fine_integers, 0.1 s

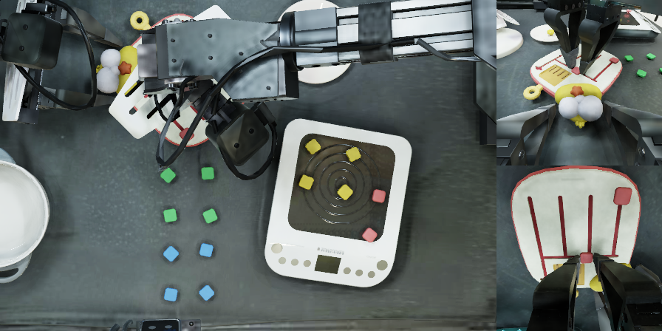R -17 -9 34, 1 2 -100, -70 71 1, 13. L -10 58 18, -14 -88 -46, -99 14 4, 55. Camera -114 -1 884, 0 -11 -99, 0 -99 11
-1669,-868,3409,-11807,28935,249,1259,-1030,5816,1824,14375,-16152,8282,5499

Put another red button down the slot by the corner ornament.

-2113,139,3309,-11740,28935,333,0,-1027,5828,1824,14372,-16151,8285,1425
